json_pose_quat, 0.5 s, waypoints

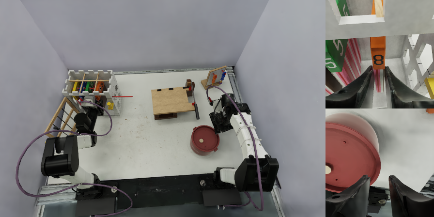R 230 -327 143, 21 2 -98, 21 -98 3, 27. L 443 302 156, 99 -14 -1, -14 -99 0, 14. Camera -99 -21 995, 49 -3 -87, -7 -100 -1
{"right": {"position": [0.230, -0.327, 0.143], "rotation": [0.001, 0.989, 0.107, 0.106], "gripper": 0.027}, "left": {"position": [0.443, 0.302, 0.156], "rotation": [0.049, 0.708, -0.048, 0.703], "gripper": 0.014}}

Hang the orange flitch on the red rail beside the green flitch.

{"right": {"position": [0.230, -0.327, 0.144], "gripper": 0.028}, "left": {"position": [0.447, 0.321, 0.156], "rotation": [0.022, 0.711, -0.027, 0.703], "gripper": 0.000}}
